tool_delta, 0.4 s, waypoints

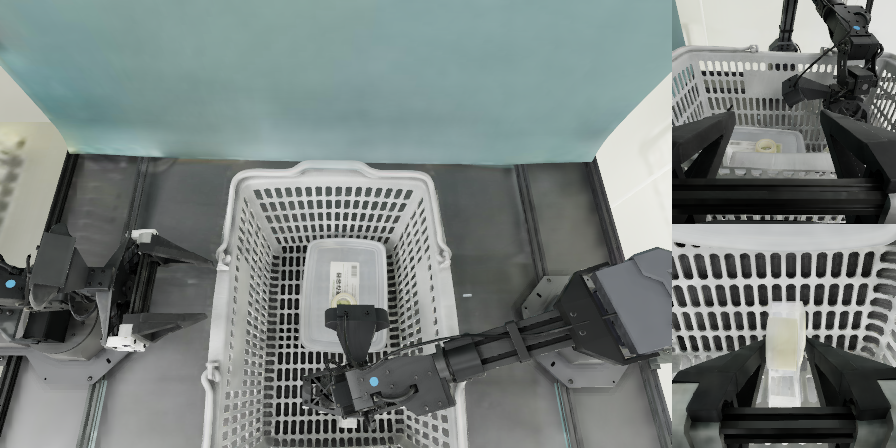R 36 748 21, -4 100 0, 100 4 0, 24. L -171 544 143, 100 1 0, 0 -3 -100, 64. Camera 840, 2 92 40, 100 -2 0

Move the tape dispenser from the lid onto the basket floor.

R502502536499501500493 L500500500500500500500
